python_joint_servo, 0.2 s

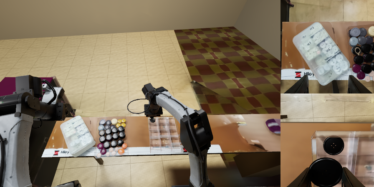R joints 25 120 100 -62 3 24, 397 -95 84, 15 1 -99, 2 -100 -1, 36. L joints 14 78 98 -83 5 12, 279 327 305, 46 1 -89, 0 -100 -1, 43. Camera -53 -2 815, 65 -3 -76, -3 -100 1
right.servo_j([0.444, 2.093, 1.752, -1.088, 0.048, 0.425])
right.gripper.move(0.036)
left.servo_j([0.236, 1.358, 1.707, -1.449, 0.092, 0.216])
left.gripper.move(0.043)

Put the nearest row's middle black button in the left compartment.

right.servo_j([0.423, 2.093, 1.731, -1.072, 0.065, 0.419])
right.gripper.move(0.032)
left.gripper.move(0.042)
